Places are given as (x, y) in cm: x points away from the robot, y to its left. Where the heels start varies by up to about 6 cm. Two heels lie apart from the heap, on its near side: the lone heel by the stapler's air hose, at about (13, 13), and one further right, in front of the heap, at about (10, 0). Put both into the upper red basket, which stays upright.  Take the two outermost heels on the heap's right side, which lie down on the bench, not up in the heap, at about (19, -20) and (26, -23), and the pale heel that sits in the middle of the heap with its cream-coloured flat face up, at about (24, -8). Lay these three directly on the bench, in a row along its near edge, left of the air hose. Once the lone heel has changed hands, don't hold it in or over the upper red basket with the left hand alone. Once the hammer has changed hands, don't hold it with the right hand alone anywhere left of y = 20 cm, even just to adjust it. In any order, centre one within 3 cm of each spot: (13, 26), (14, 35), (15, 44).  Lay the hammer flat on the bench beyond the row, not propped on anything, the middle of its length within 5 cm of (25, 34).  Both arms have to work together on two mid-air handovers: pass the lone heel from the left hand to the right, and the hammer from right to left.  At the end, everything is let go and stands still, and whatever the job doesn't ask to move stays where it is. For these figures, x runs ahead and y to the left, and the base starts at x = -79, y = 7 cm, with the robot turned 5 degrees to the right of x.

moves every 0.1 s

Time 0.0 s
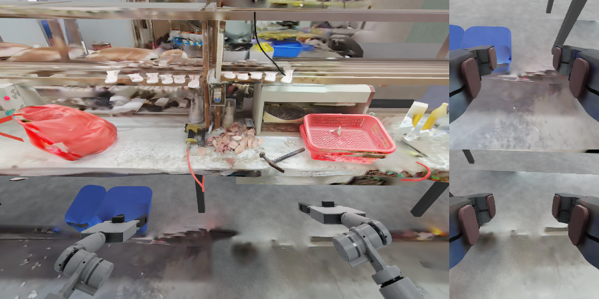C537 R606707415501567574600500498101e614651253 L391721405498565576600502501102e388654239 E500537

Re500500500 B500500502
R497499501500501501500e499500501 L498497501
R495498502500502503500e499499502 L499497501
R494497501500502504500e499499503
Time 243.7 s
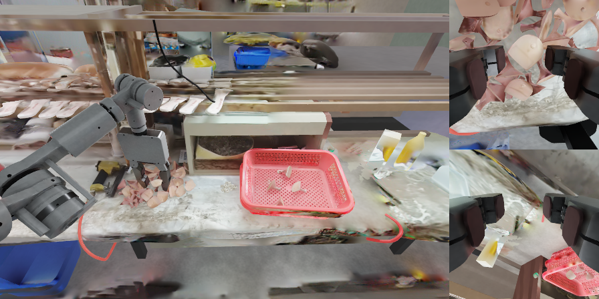C536 R694620342502593537416521450073e687588261 L429665409497600509599504485076e399579328 E500537

hold
hold
hold
hold
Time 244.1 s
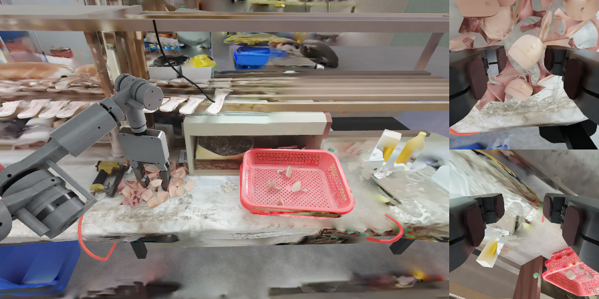C536 R694620342502593537416521450073e687588261 L429665409497600509599504485074e399579328 E500537

hold
hold
hold
hold
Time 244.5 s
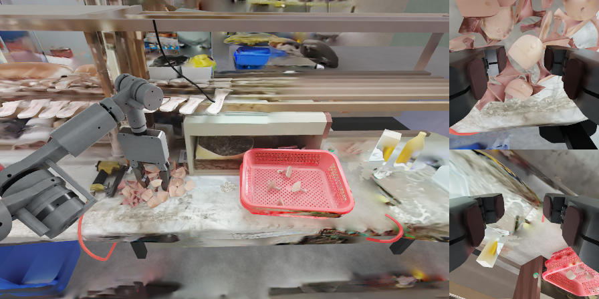C536 R694620342502593537416521450073e687588261 L429665409497600509599504485075e399579328 E500537

hold
hold
hold
hold
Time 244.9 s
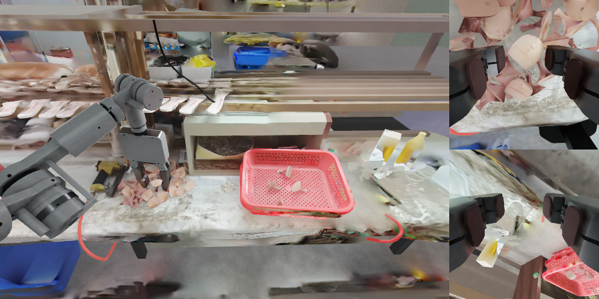C536 R694620342502593537416521450073e687588261 L429665409497600509599504485076e399579328 E500537

hold
hold
hold
hold
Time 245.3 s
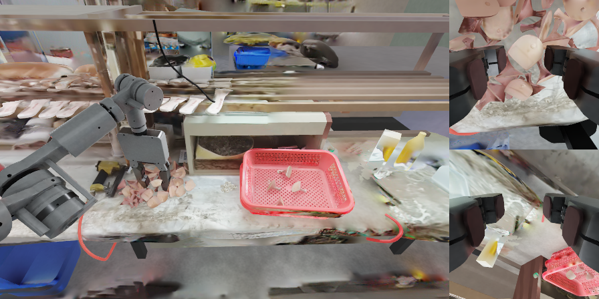C536 R694620342502593537416521450073e687588261 L429665409497600509599504485074e399579328 E500537

hold
hold
hold
hold
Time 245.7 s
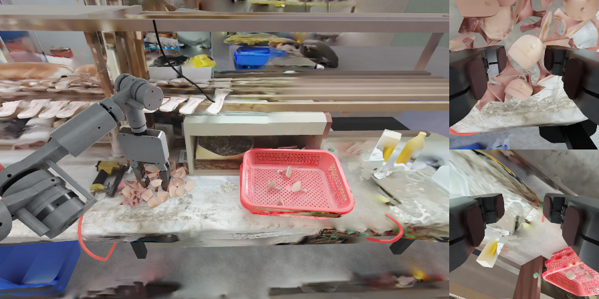C536 R694620342502593537416521450073e687588261 L429665409497600509599504485076e399579328 E500537

hold
hold
hold
hold
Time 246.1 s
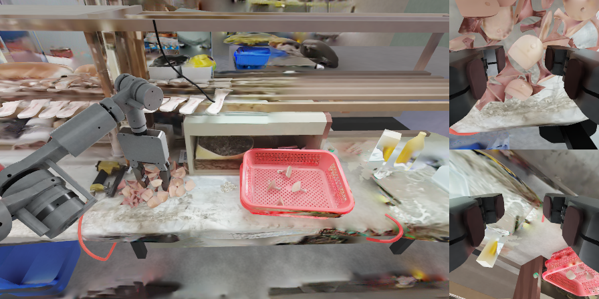C536 R694620342502593537416521450073e687588261 L429665409497600509599504485076e399579328 E500537

hold
hold
hold
hold
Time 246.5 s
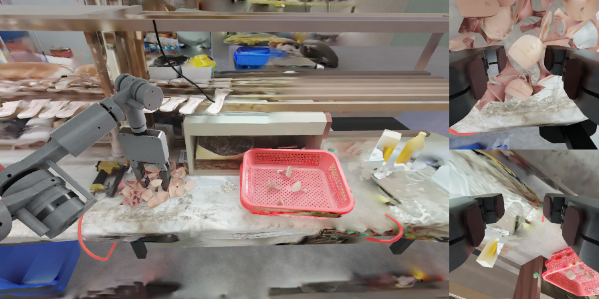C536 R694620342502593537416521450073e687588261 L429665409497600509599504485074e399579328 E500537

hold
hold
hold
hold
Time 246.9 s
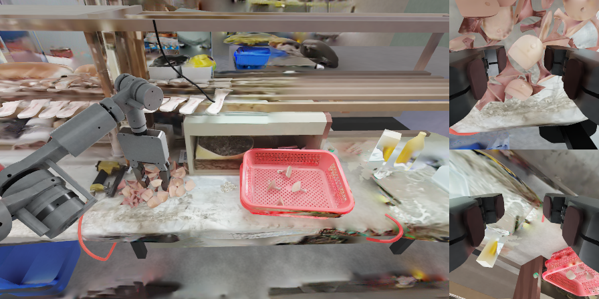C536 R694620342502593537416521450073e687588261 L429665409497600509599504485075e399579328 E500537

hold
hold
hold
hold
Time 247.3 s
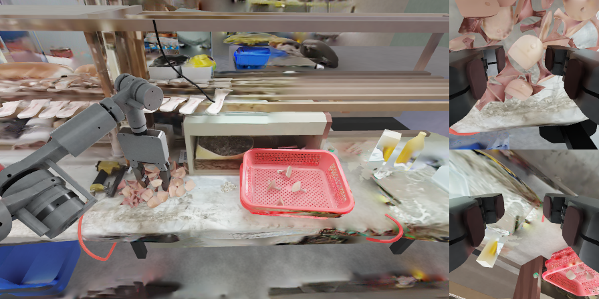C536 R694620342502593537416521450073e687588261 L429665409497600509599504485076e399579328 E500537

hold
hold
hold
hold
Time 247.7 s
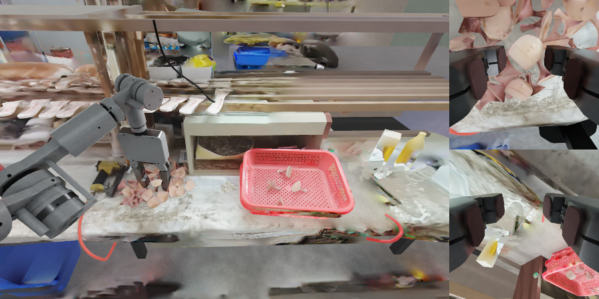C536 R694620342502593537416521450073e687588261 L429665409497600509599504485074e399579328 E500537

hold
hold
hold
hold
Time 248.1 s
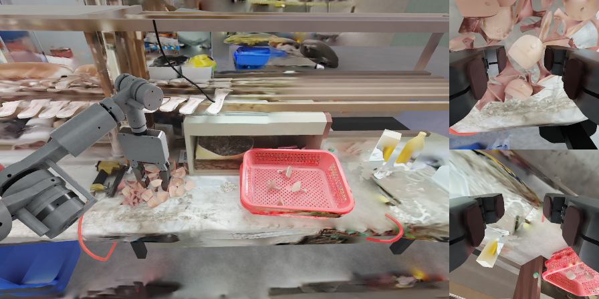C536 R694620342502593537416521450073e687588261 L429665409497600509599504485075e399579328 E500537

hold
hold
hold
hold
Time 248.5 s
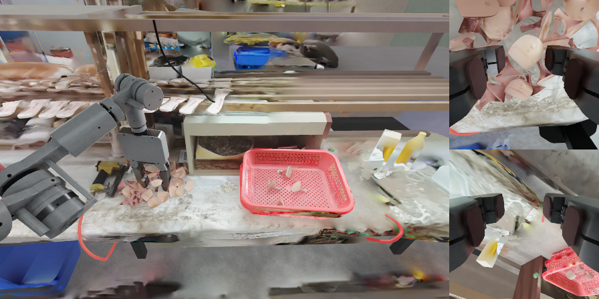C536 R694620342502593537416521450073e687588261 L429665409497600509599504485076e399579328 E500537

hold
hold
hold
hold
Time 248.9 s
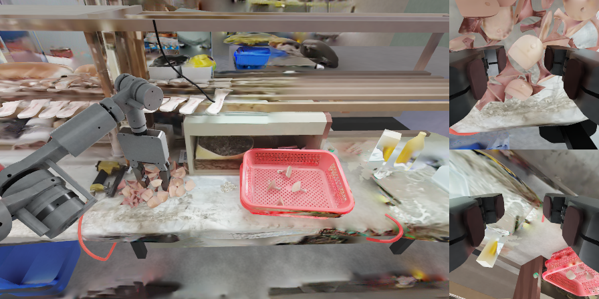C536 R694620342502593537416521450073e687588261 L429665409497600509599504485074e399579328 E500537

hold
hold
hold
hold
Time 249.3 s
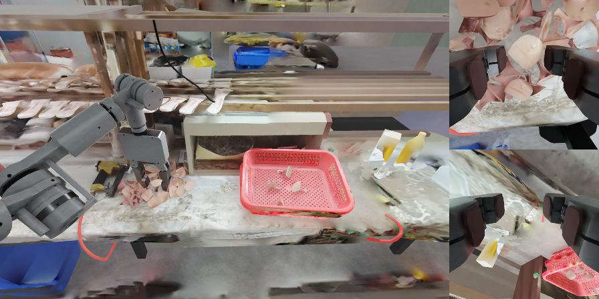C536 R694620342502593537416521450073e687588261 L429665409497600509599504485075e399579328 E500537

hold
hold
hold
hold
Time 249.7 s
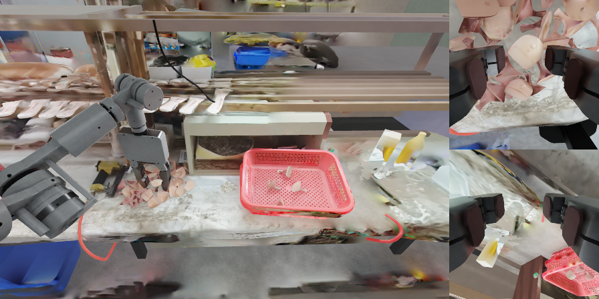C536 R694620342502593537416521450073e687588261 L429665409497600509599504485076e399579328 E500537

hold
hold
hold
hold
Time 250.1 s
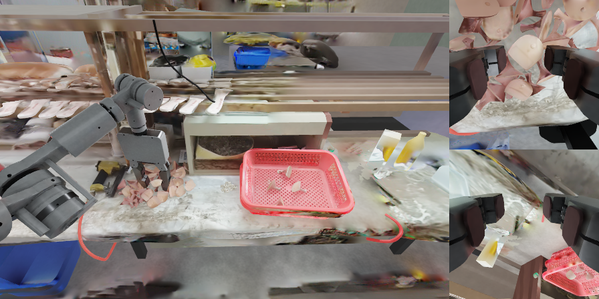C536 R694620342502593537416521450073e687588261 L429665409497600509599504485074e399579328 E500537

hold
hold
hold
hold
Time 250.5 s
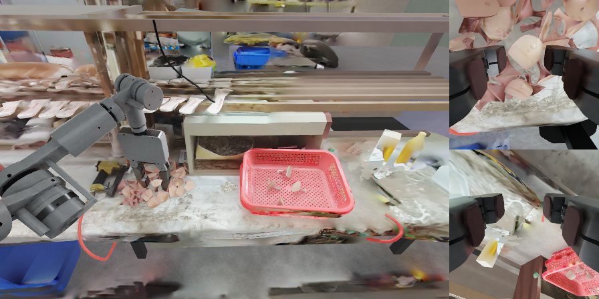C536 R694620342502593537416521450073e687588261 L429665409497600509599504485075e399579328 E500537

hold
hold
hold
hold
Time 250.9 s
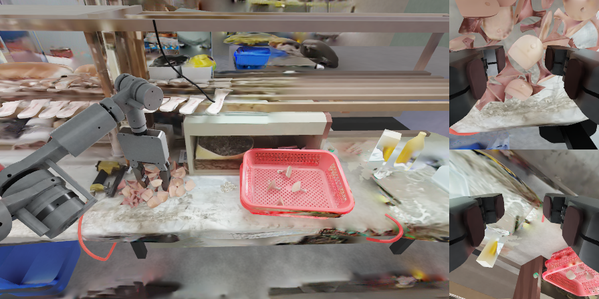C536 R694620342502593537416521450073e687588261 L429665409497600509599504485076e399579328 E500537

hold
hold
L501499500500500500493
L500499500500500500489
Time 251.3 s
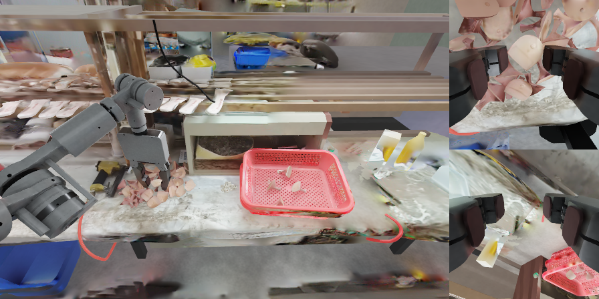C536 R694620342502593537416521450073e687588261 L429664409497600510599504485065e399579328 E500537

L500500500500500500492
L500501500500500500493
L500500500
hold
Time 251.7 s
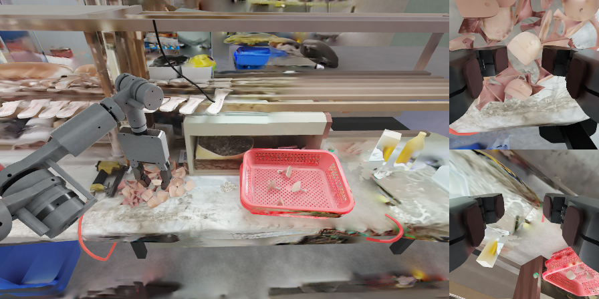C536 R694620342502593537416521450073e687588261 L429664409497599510599504485055e399579328 E500537

L500499500
L500498500
L500497500
L500497500e502504499
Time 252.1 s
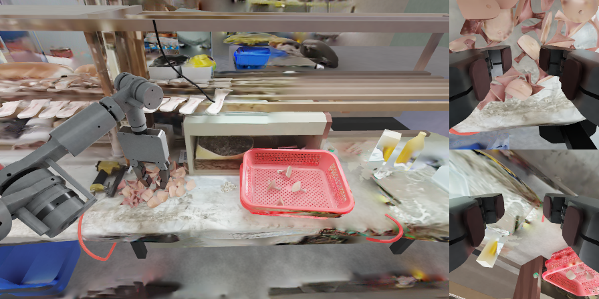C536 R694620342502593537416521450073e687588261 L429663409497599510599504485055e399579328 E500537

L500498500e503504499
L501498500
L501498500
L500498500
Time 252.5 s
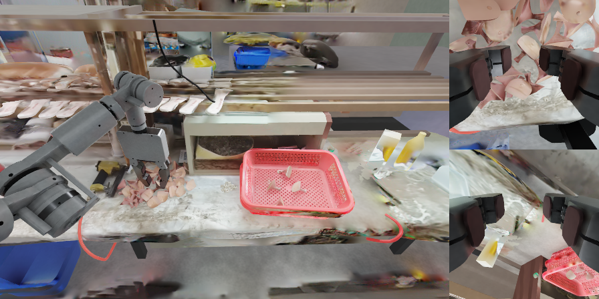C536 R694620342502593537416521450073e687588261 L429663409497599510599504485056e400579328 E500537

L500497500
L500498500
hold
hold
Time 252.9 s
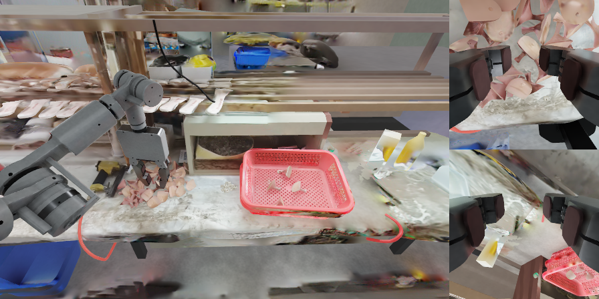C536 R694620342502593537416521450073e687588261 L429662409497599510599504485056e400579328 E500537

hold
hold
hold
hold
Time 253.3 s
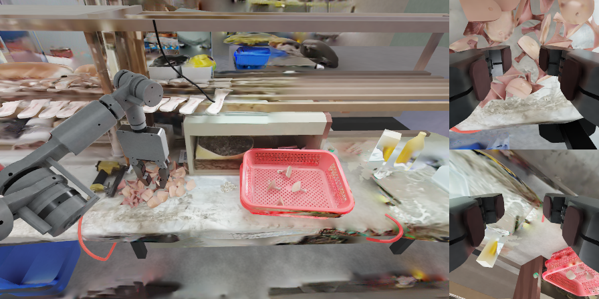C536 R694620342502593537416521450073e687588261 L429662409497599510599504485055e400579328 E500537

hold
hold
L500500500500500500505
hold
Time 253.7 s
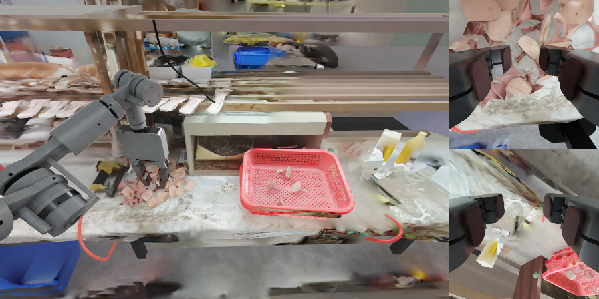C536 R694620342502593537416521450073e687588261 L429662409497599510599504485055e400579328 E500537

hold
hold
hold
hold
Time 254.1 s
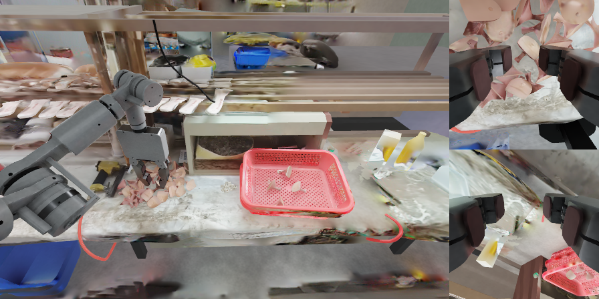C536 R694620342502593537416521450073e687588261 L429662409497599510599504485054e400579328 E500537

hold
hold
hold
hold
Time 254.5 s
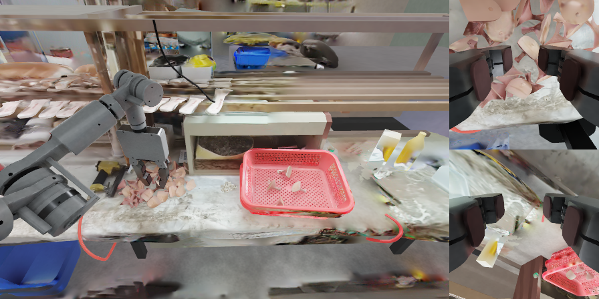C536 R694620342502593537416521450073e687588261 L429662409497599510599504485054e400579328 E500537

hold
hold
hold
hold
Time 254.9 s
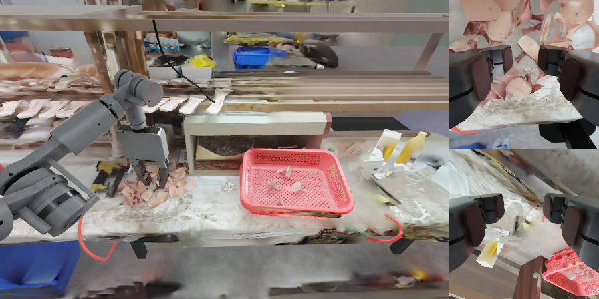C536 R694620342502593537416521450073e687588261 L429662409497599510599504485054e400579328 E500537

hold
hold
hold
hold
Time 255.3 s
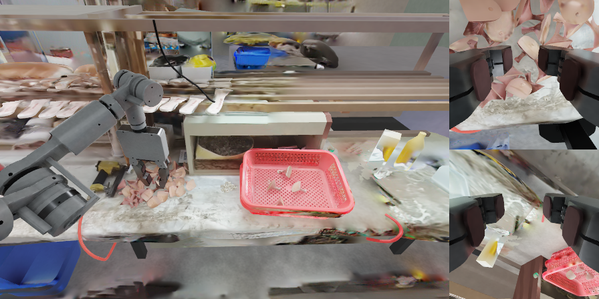C536 R694620342502593537416521450073e687588261 L429662409497599510599504485055e400579328 E500537

hold
hold
hold
hold
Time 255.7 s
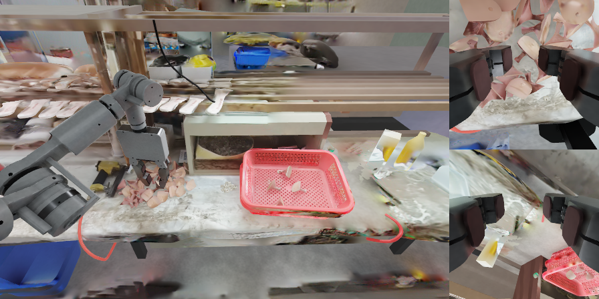C536 R694620342502593537416521450073e687588261 L429662409497599510599504485055e400579328 E500537

hold
hold
hold
hold
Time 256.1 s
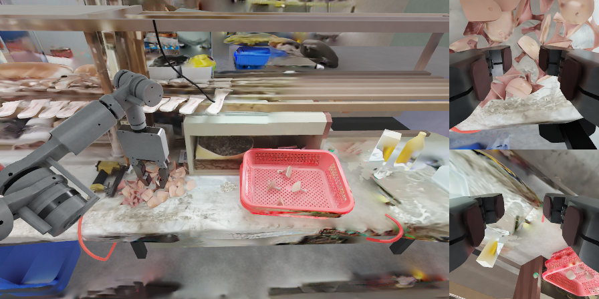C536 R694620342502593537416521450073e687588261 L429662409497599510599504485056e400579328 E500537

hold
hold
hold
hold
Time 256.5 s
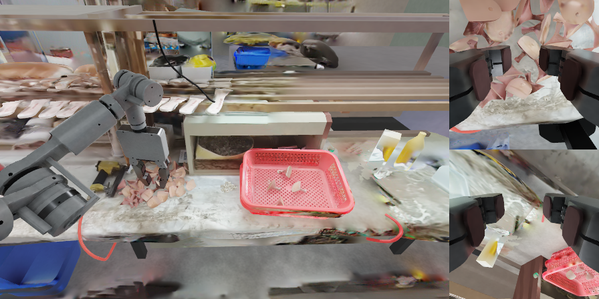C536 R694620342502593537416521450073e687588261 L429662409497599510599504485057e400579328 E500537

hold
hold
hold
hold
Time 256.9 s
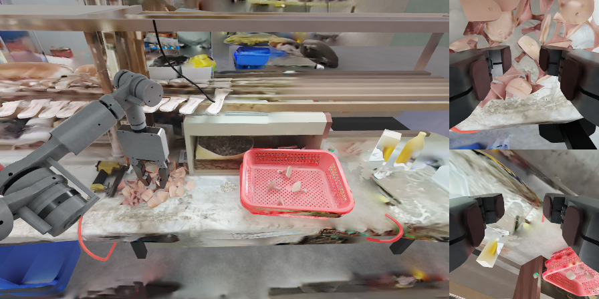C536 R694620342502593537416521450073e687588261 L429662409497599510599504485056e400579328 E500537

hold
hold
hold
hold
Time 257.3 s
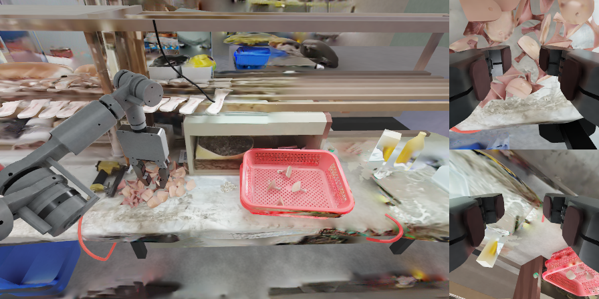C536 R694620342502593537416521450073e687588261 L429662409497599510599504485055e400579328 E500537

hold
hold
hold
hold
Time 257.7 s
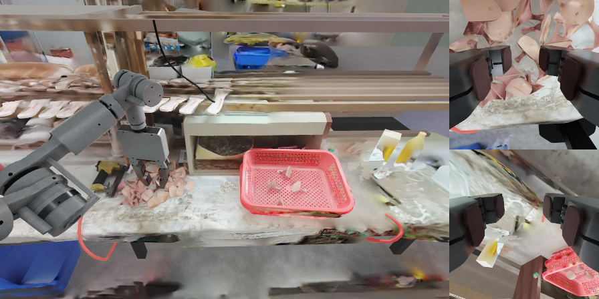C536 R694620342502593537416521450073e687588261 L429662409497599510599504485055e400579328 E500537

hold
hold
hold
hold
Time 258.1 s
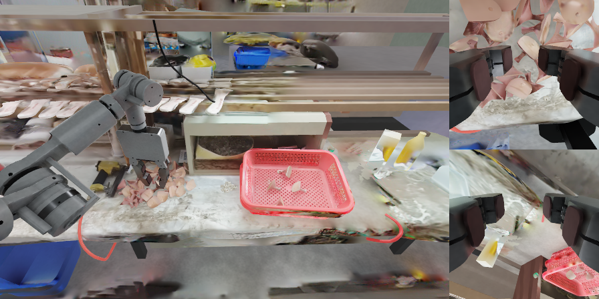C536 R694620342502593537416521450073e687588261 L429662409497599510599504485054e400579328 E500537

hold
hold
hold
hold
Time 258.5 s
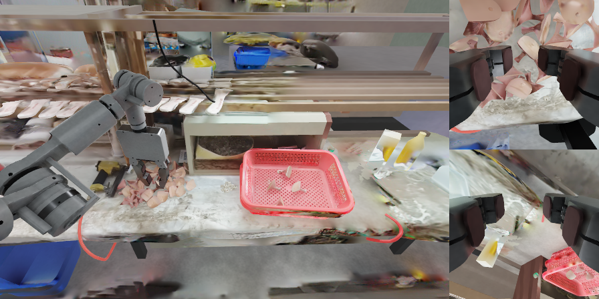C536 R694620342502593537416521450073e687588261 L429662409497599510599504485054e400579328 E500537

hold
hold
hold
hold
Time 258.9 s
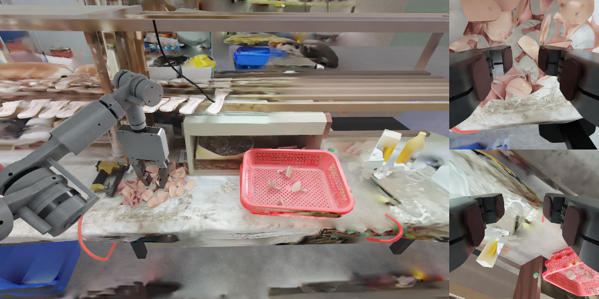C536 R694620342502593537416521450073e687588261 L429662409497599510599504485055e400579328 E500537

hold
hold
hold
hold
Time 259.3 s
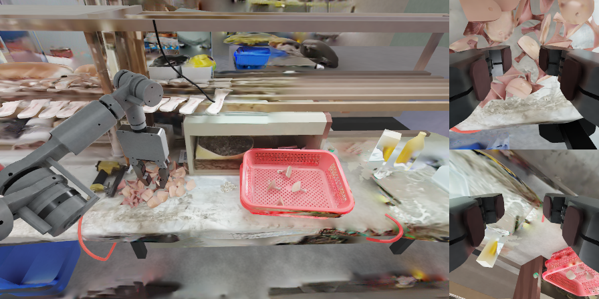C536 R694620342502593537416521450073e687588261 L429662409497599510599504485056e400579328 E500537

hold
hold
hold
hold
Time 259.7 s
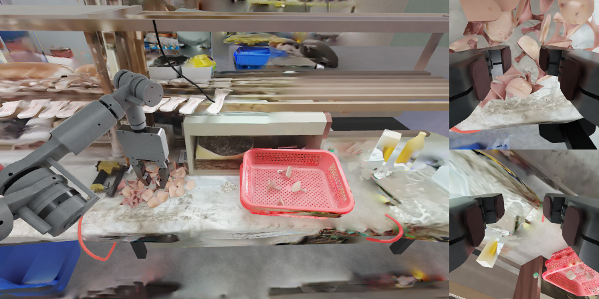C536 R694620342502593537416521450073e687588261 L429662409497599510599504485057e400579328 E500537

hold
hold
hold
hold
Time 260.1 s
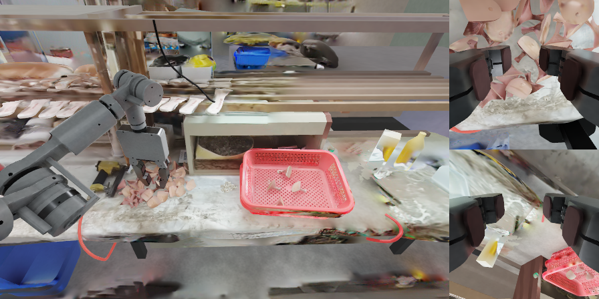C536 R694620342502593537416521450073e687588261 L429662409497599510599504485055e400579328 E500537

hold
hold
hold
hold
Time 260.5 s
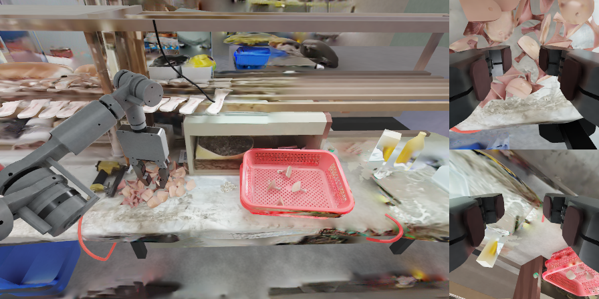C536 R694620342502593537416521450073e687588261 L429662409497599510599504485055e400579328 E500537

hold
hold
hold
hold
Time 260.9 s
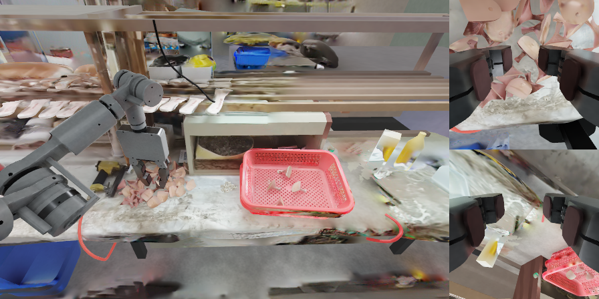C536 R694620342502593537416521450073e687588261 L429662409497599510599504485054e400579328 E500537

hold
hold
hold
hold
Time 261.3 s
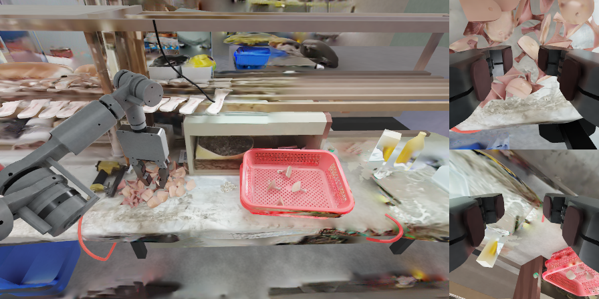C536 R694620342502593537416521450073e687588261 L429662409497599510599504485054e400579328 E500537

hold
hold
hold
hold
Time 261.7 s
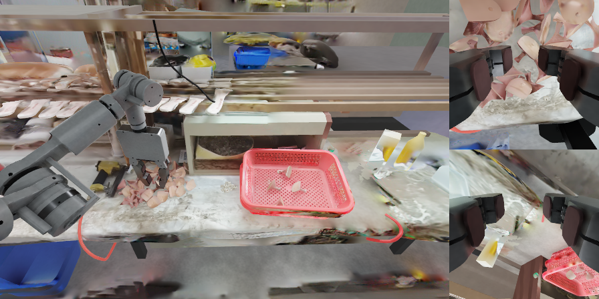C536 R694620342502593537416521450073e687588261 L429662409497599510599504485055e400579328 E500537

hold
hold
hold
hold
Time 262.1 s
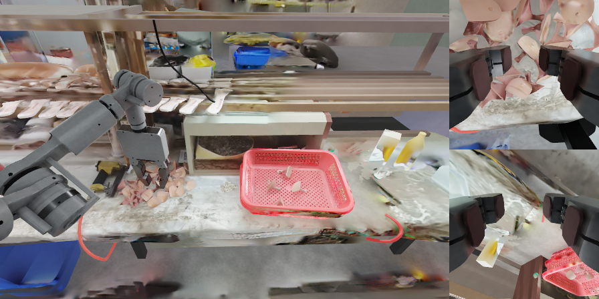C536 R694620342502593537416521450073e687588261 L429662409497599510599504485056e400579328 E500537

hold
hold
hold
hold
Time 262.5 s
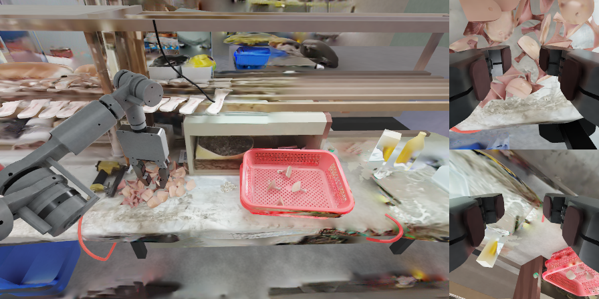C536 R694620342502593537416521450073e687588261 L429662409497599510599504485056e400579328 E500537

hold
hold
hold
hold
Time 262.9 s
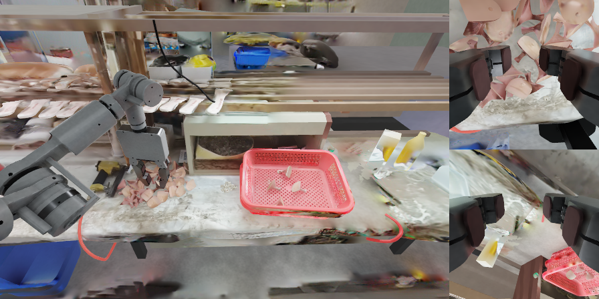C536 R694620342502593537416521450073e687588261 L429662409497599510599504485055e400579328 E500537

hold
hold
hold
hold
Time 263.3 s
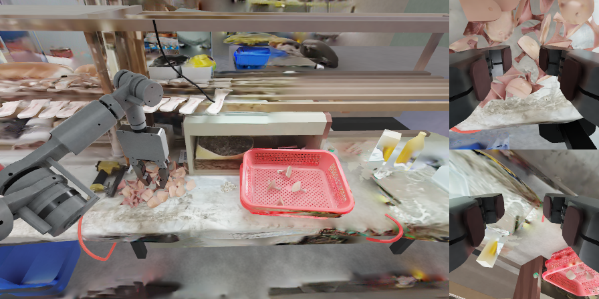C536 R694620342502593537416521450073e687588261 L429662409497599510599504485054e400579328 E500537

hold
hold
hold
hold
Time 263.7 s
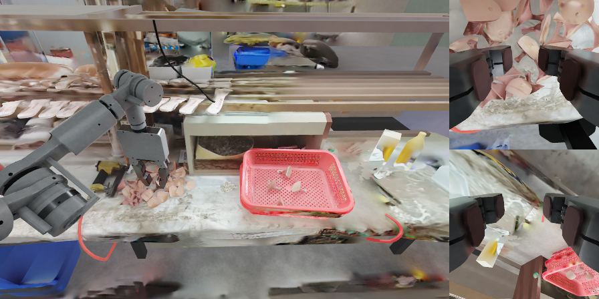C536 R694620342502593537416521450073e687588261 L429662409497599510599504485054e400579328 E500537

hold
hold
hold
hold
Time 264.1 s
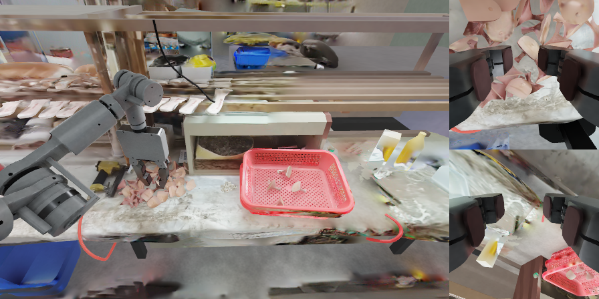C536 R694620342502593537416521450073e687588261 L429662409497599510599504485054e400579328 E500537

hold
hold
hold
hold
